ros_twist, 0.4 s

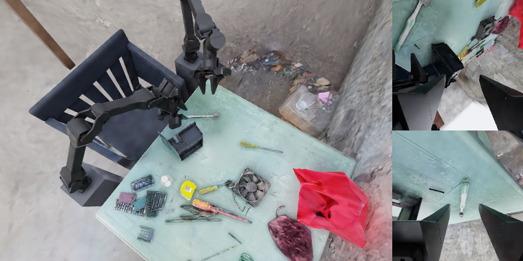R 199 94 45, 52 39 -76, -59 80 0, 45. L 271 168 204, 45 -72 -53, 79 4 62, 50. Camera 473 -223 862, -21 31 -93, 83 56 0

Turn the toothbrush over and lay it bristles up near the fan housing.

right_twist: {linear: {x: -0.008, y: 0.001, z: 0.016}, angular: {x: 0.00, y: 0.00, z: 0.02}}
right_gripper: {position: 0.046}
left_twist: {linear: {x: 0.000, y: 0.000, z: 0.000}, angular: {x: 0.00, y: 0.00, z: 0.00}}
left_gripper: {position: 0.050}
